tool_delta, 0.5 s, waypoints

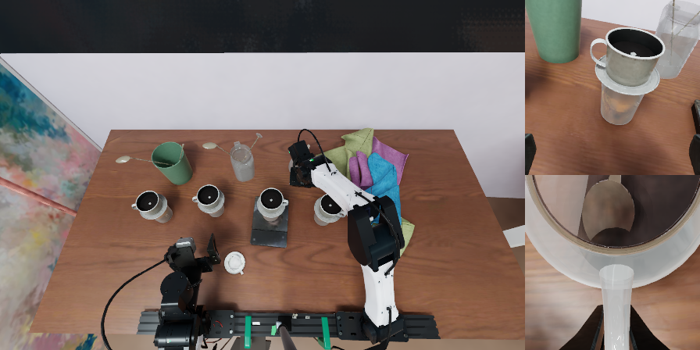R 142 801 402, 4 94 32, 99 -1 -11, 13. L -206 694 152, -5 32 94, 99 -13 9, 94. Camera 848, -1 88 47, 100 1 0

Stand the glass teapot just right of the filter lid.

R512501463498500506487 L500500500
